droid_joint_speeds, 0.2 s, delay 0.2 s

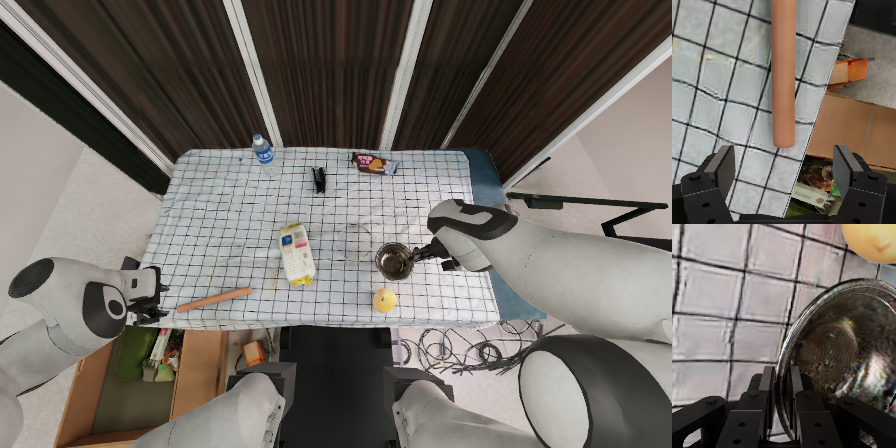R joints -3 10 -5 -143 41 137 83, 428 -243 78, -7 45 -89, -15 88 45, 9. L joints 27 -18 21 -161 11 143 65, 257 511 154, 0 0 -100, -95 -30 0, 60. Camera 192 0 874, 41 3 -91, 4 -100 -2

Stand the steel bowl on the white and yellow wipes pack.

[0.31, 0.15, 0.29, 0.20, 0.07, 0.05, 0.18, 1.00, 0.00, 0.00, 0.00, 0.00, 0.00, 0.00, 0.00, 0.30]
